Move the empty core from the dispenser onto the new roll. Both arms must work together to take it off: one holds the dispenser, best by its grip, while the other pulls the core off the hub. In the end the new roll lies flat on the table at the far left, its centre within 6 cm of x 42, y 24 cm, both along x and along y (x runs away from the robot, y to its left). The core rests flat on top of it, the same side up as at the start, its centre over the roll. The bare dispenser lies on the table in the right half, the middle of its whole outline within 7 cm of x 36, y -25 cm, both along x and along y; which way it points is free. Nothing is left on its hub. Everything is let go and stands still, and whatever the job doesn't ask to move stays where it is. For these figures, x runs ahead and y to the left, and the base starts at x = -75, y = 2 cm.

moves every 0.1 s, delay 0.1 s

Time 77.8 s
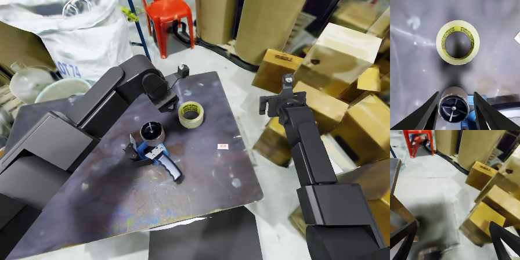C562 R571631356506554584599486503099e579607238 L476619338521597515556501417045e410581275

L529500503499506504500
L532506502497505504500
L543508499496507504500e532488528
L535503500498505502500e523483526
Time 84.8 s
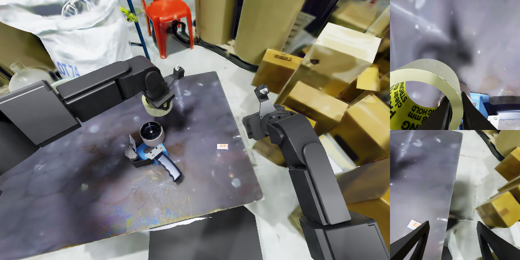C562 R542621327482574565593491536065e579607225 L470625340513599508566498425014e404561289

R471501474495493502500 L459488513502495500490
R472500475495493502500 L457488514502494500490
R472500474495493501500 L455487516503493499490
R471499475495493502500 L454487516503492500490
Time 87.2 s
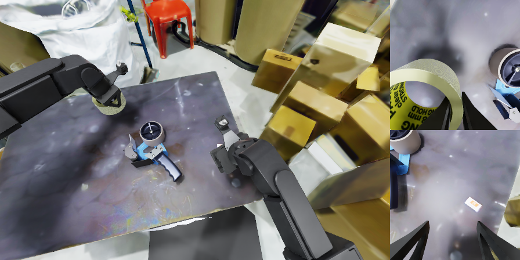C562 R515628303467584544583502556065e571608216 L427625345510599510578498437014e386550276

R499503499 L495487508503499499490
L497493504
L499498501
hold
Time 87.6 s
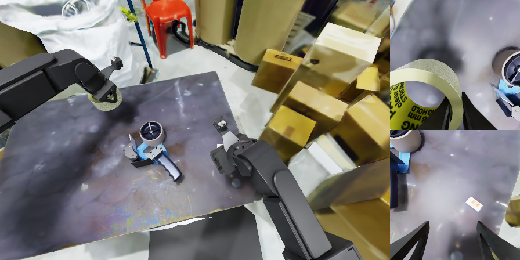C562 R514629303468584544582502557065e571608216 L425622347510599513579500439014e385549276

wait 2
B500504505
B499509510
B497513515
B496517518
B495519519
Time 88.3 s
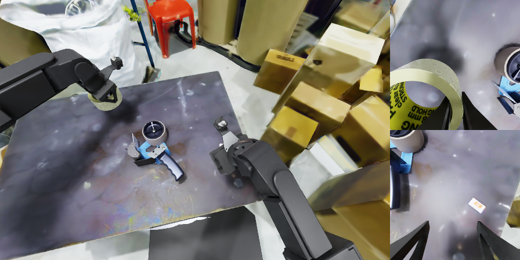C562 R517626304468584544582502557065e574606218 L428619349510599513579500438014e387546277

B495519519
B495519519
B495519519
B495519519
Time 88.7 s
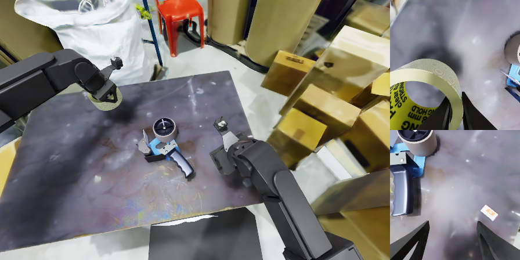C562 R514629302467584543582502558065e572608216 L424622346510599513579500439014e384549274

B495519519
B495519519
B495519520
B495519520
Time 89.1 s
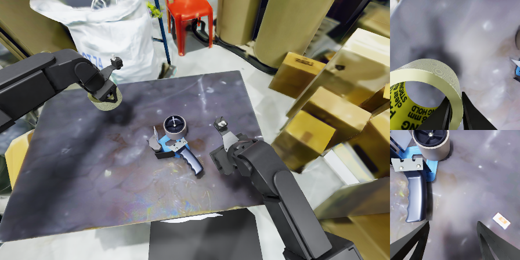C562 R516627303468584544582502557065e573606217 L426620347510599513579500439014e386547276

B494519520
B494519519
B494519519
B493519519
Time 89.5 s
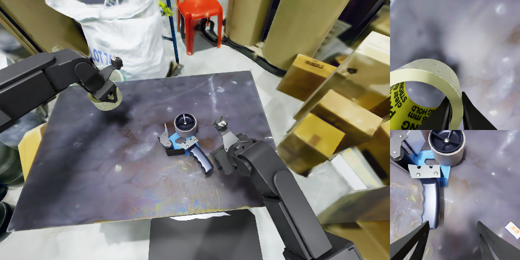C562 R515628301467584543582502558065e572607215 L425620345510599513579500439014e385547273

B493519519
B493519519
B495514514
B496509508
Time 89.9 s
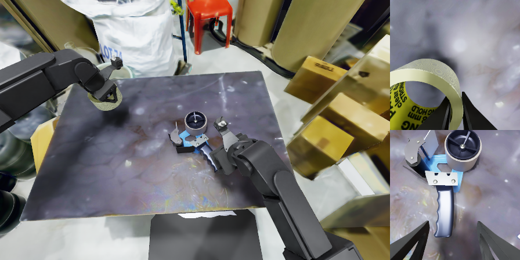C561 R518628302467584543581502558065e576607217 L428621345510599513580500440014e389548274

B497505504
hold
hold
hold
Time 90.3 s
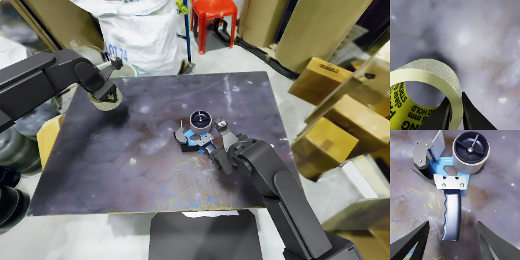C562 R516628300468584543582502557065e574607214 L427620344510599513579500439014e387548273

hold
R498505501 L500504498
R497510503 L500509497
R493522506 L498522495499500501490
R489530509 L498532494
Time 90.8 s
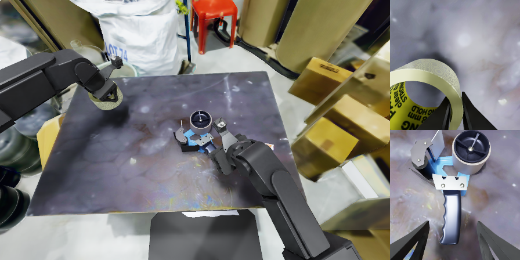C562 R516631301468584544582501557065e574607215 L427621345512598515579500439014e387548273

R487534511 L497543492497499502490
R488533512 L503547492496501502490
R492528511 L504545493497501501490
R493524509 L502542495
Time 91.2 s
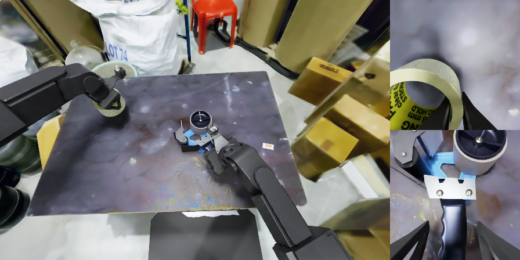C562 R512643305468584544582501557065e571608217 L426633345511598515580501439014e390552274

R494517507 L498534493497500502490
R494512506 L499528493497500502490
R496505504 L501521495
R497500503 L503520494
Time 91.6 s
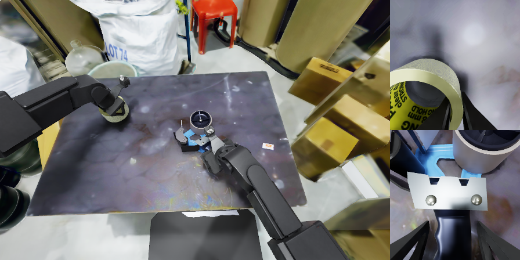C562 R511650306468584543582502557065e570608220 L425642345511598515580500440014e393556276

R497497503 L503515493498501502490
R497497503 L503512493498502502490
R498497502 L503509494
R499498501 L503508495
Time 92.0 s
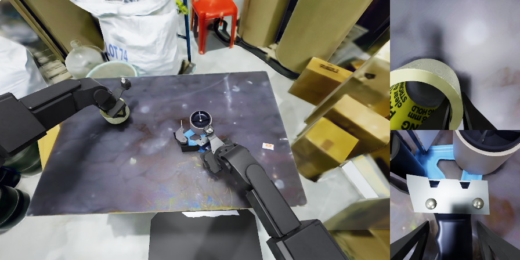C562 R510650307468584543582502557065e570608220 L425644345510598515580501440014e394557276

R500499501500499500460e503500503 L504507495498501501533
R499499501500499500460e503499503 L504507495498501501533
R501499501500500499460 L504506496499501500528
R502500500500500500461 L501505496499501500508
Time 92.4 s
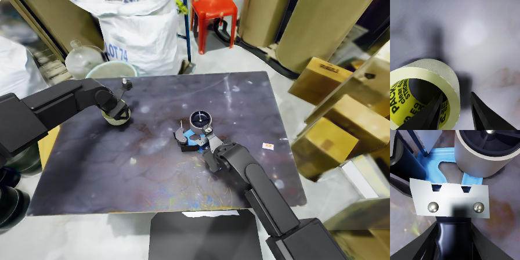C562 R509649307468584543582502558040e570608221 L426645345510598514580500439041e395558277

R501500500500500500461 L499504496
R502500500500500500461 L499503497
hold
hold
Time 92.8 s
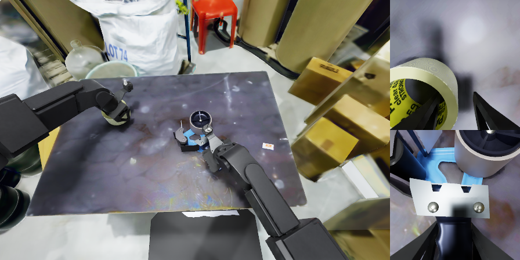C562 R509649307468584543582502558040e570608221 L426646344510599513579500439045e395558277

R502501499
R501495499 L500494500
R501489499 L500488500
R505479502500497500490 L501471501
R507470505501495501490 L503455503e483488489
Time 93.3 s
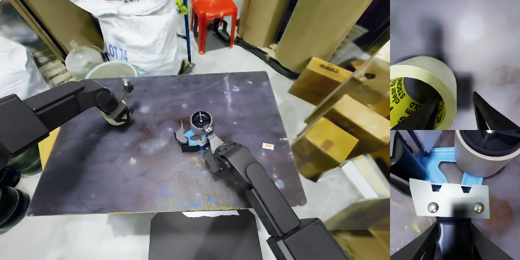C562 R510648306468586541581503559040e571608222 L427646342509599511579499439045e395558276

R511473512504492500490 L507451504503503499540e483488489
R509478517506490502490 L516453506505504497540
R511485516505489501490 L525459501504507497540
R509490511503494500490 L516468504504505498523
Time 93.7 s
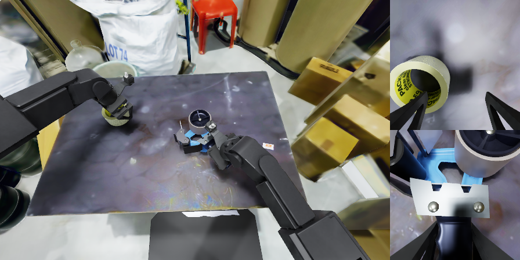C562 R513643307462585535572503569040e578607226 L432634341510599509576499435083e391555274

R509493510502494500490 L515469506504505498511
R507494509501490502490 L518470503503506499500
R512493513503488501490 L529467502503509497500
R511494513503494499490 L523472504503507497500
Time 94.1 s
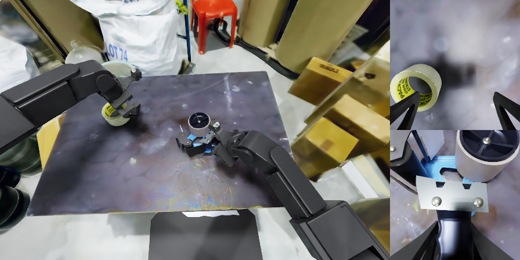C562 R516643308457585530562504579040e585605231 L440626340511599510570499429099e391554275

R507494510502493500490 L524475503503507497500
R503494507501490502490 L532474500502509497500
R510494511502489501490 L542470499503511497500
R510495512502493500490 L532475502504508497500
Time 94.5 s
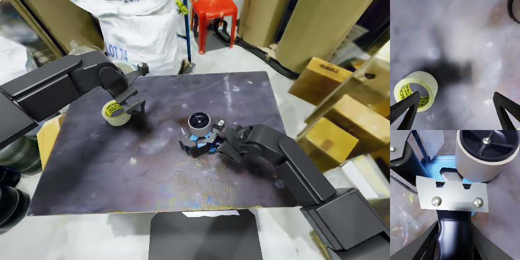C562 R520642310453585524551503586040e591602237 L447619340514599509564498423099e392553277

R507495509502494500490 L531481499503508497500
R502495506501492502490 L532485497501509498500
R502494507502491502490 L543483497502511498500e516493519
R505495509502495500490 L535485499502508497500e512490516
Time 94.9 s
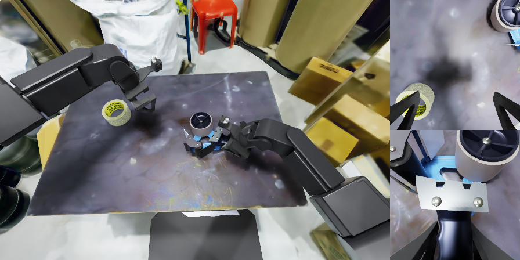C562 R523642311451585520542503591040e596600241 L456616339516598509557499418099e395553280

R503495507501497501490 L530489497502509498500
R498495504501497502490 L531493497502509499500
R498495505502497501490 L542493495502511498500
R498494506 L533492498502508498500
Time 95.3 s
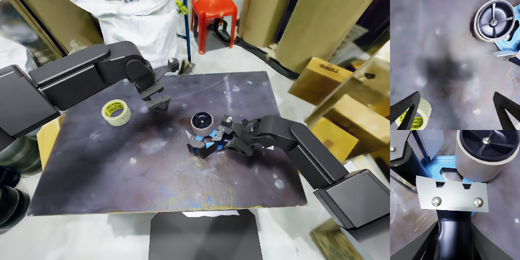C562 R525643313450585517536503593040e598597245 L471614338519598508546498411099e401552286

R498494505 L528492499502507498500
R497494504 L530492499502508499500e517492516
R497494504 L541493497502510499500e525492520
R496494504 L530492499502508499500
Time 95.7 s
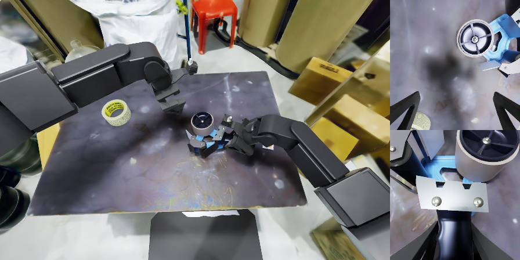C562 R526642313450585517536502593040e599597245 L483613336521598507536499407099e408553291

R497495503 L526495500501507498500
R497495502 L527498500501507499500
R498497501 L534497500501508499500
R498497501 L529495499502507499500
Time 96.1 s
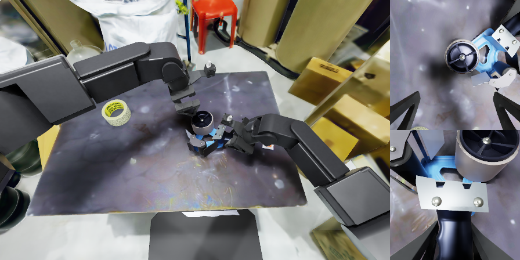C562 R526642314450585517535502593040e599597246 L495614335523597504525498403099e415553296

R499498501 L514503503502502500500
L503511505e506497504
L502514503500500500500e506499503
L503511501
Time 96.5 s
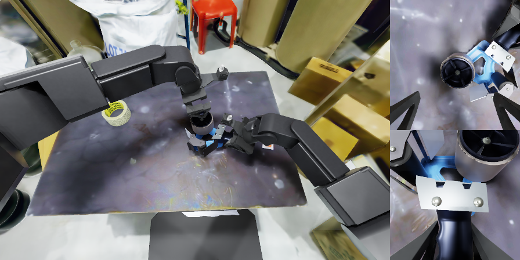C562 R525641314450585518535501594040e599597246 L502617334524597504521499402099e421554299

L504506504
L504505502
L502506501
L501507500
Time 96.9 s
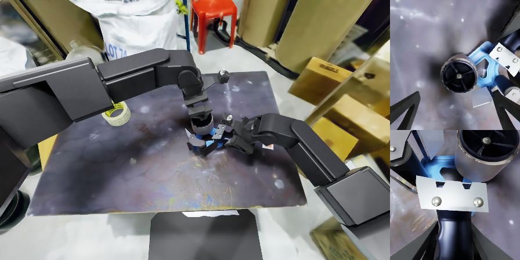C562 R525641314450585518535501594040e599597246 L503619336524597505521500402099e423554299

L500508500
L500508500
L500505500
L501501499
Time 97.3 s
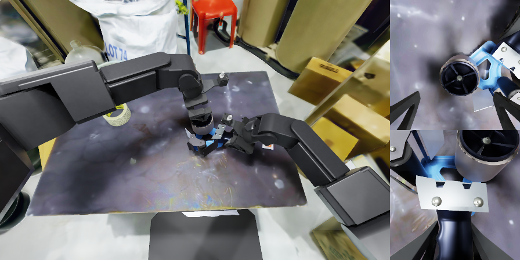C562 R525641314450585518535501594040e599597246 L503622336524597505521500402099e424555299

hold
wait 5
L502505500500501498500
L502510500499501497500
L502521499497500496500
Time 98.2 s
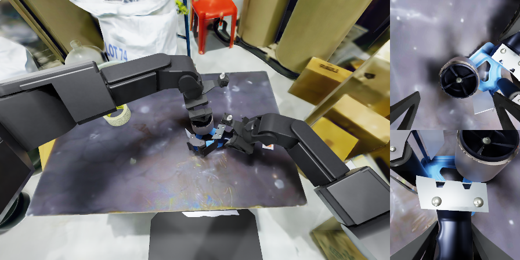C562 R525641314450584518535501594040e599597246 L504623336527596505519500402099e424556299

L501529500496499495500
L499532501497498498500
L497530502
L498525501
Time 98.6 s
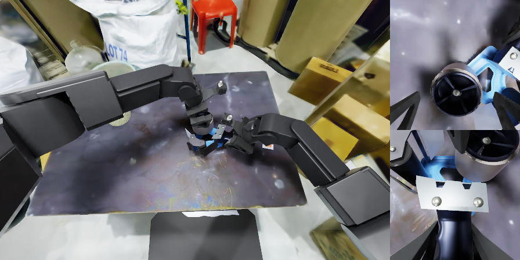C562 R525641314450584518535501594040e599597246 L505632335532595502519496402099e426559298

L499523501
L498519501
L498515501
L497508501
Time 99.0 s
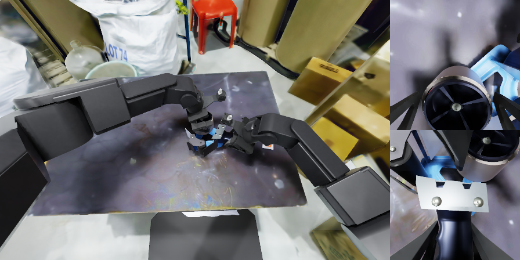C562 R525641314450584518535501594040e599597246 L506641335532595502519496402099e430563298

L497504501
L498502501
L498501501
L498501501
L498501501
L498501501500500500475
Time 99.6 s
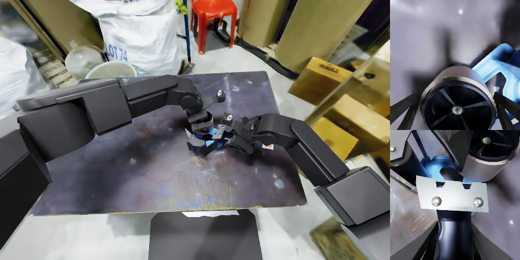C562 R525641314450584518535501594040e599597246 L505642335532595502520496402099e431563298

L499501501500500500475
L499500500500500500485
L500499501500499500491
L499500501500499500491
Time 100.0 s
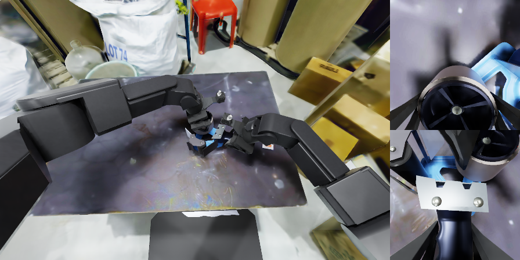C562 R525641314450584518535501594040e599597246 L505642335532595502519495402083e431563298

L500499500500500499491
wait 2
L499499501502500500490
L499499501503500501490
L498492501503496502490
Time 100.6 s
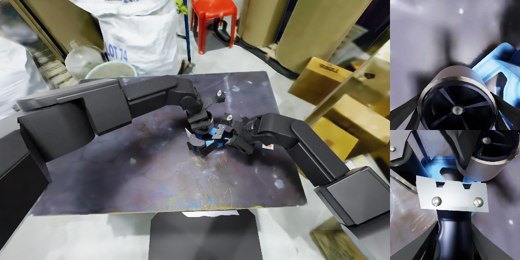C562 R525641314450585518536501593040e599597246 L506642335532595503520496402083e430563297

L498485501503491502490
L498475501502488500490e483506490
L498467502500485498490e481506489
L499463503500488496490
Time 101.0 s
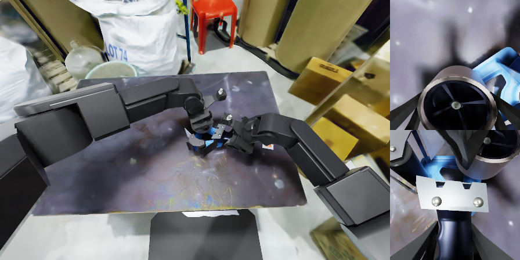C562 R525641314449584518535501594040e599597246 L505638335526596509533500406083e428565295

L500462502501493497490
L493461504501494498490
L488458505501494498490
R502501500 L487464506502496498490
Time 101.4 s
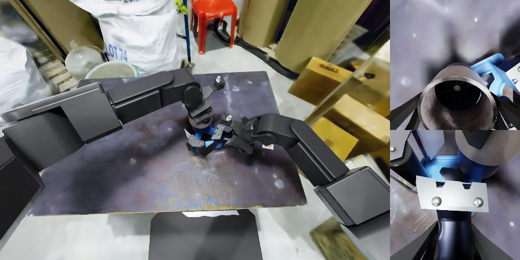C562 R525641314449584518534501594040e598597246 L503628334525596510546497411083e423565293

L479475511503496498490
L468486512502495499490
L457491513501493500490
L469492511501494500490
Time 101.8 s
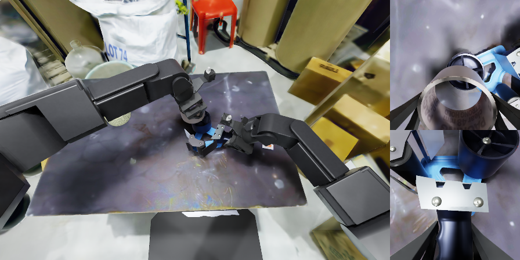C562 R525641314449584518535501594040e598597246 L494622336525596512551498414083e416562291

R504501503 L474491509502495500490
R506501506 L472491508501495499490
R507500509 L461491511501493499490
R506497509 L468493511502494500490
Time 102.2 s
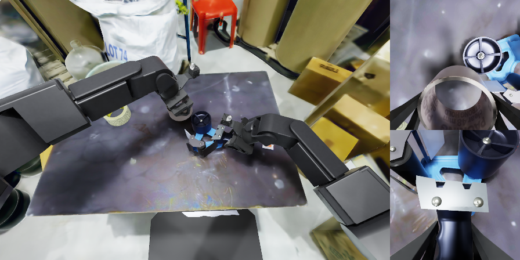C562 R525642314449584517534502594040e598597246 L485621338524596513555498417083e410560288

R511496516 L471493509501495500490
R517496522 L470494508500495499490
R523496530 L458494511501492500490
R518497523 L466495510501493501490
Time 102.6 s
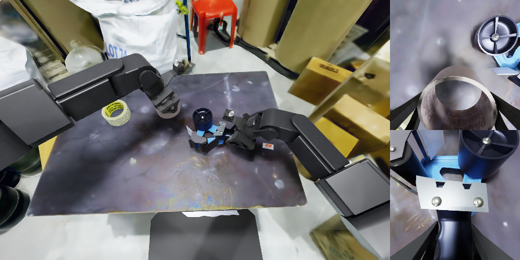C562 R527641319448584516533502594040e599595250 L473620340522596516561499421083e403558284

R519498523 L469496508500494500490
R521498526 L468496508500494499490
R528496536 L456495511501491501490
R524496529 L463497510500492501490
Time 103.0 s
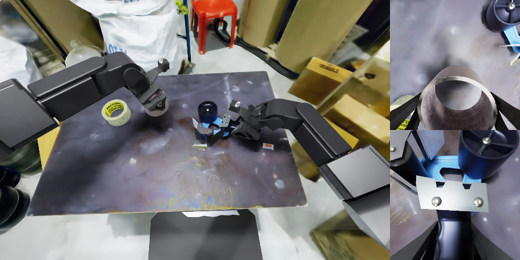C562 R533641328448584516533502594040e601592257 L462619342521596517566499425083e397555281

R522498525 L468497508500494500490
R521500525 L467496509500494500490
R527498535 L455495511501491501490e484495485
R522496528 L463495510501492501490e488497488
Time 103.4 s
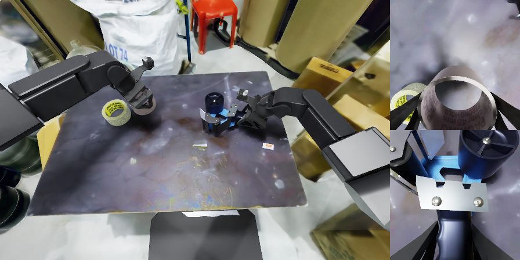C562 R539640337447583516534503594040e602588264 L451619344519597518571499430083e393553278

R520498521 L466496509501493501490
R518502517 L465496509500494500490
R522500524 L454495511500491501490
R518498520 L462494510501492501490
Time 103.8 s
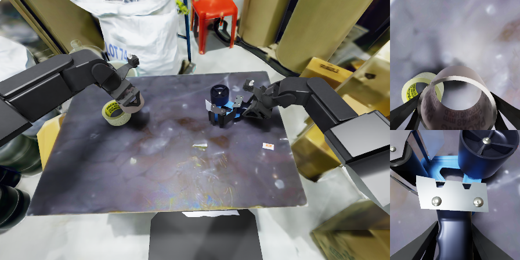C562 R545640346448584517534502594040e602583271 L439620346517597518576498435083e390552274

R511500512 L466494510501493501490
R507507503 L467493510501494500490
R506509501 L460493512501492500490
R504505502 L462492511502492501490
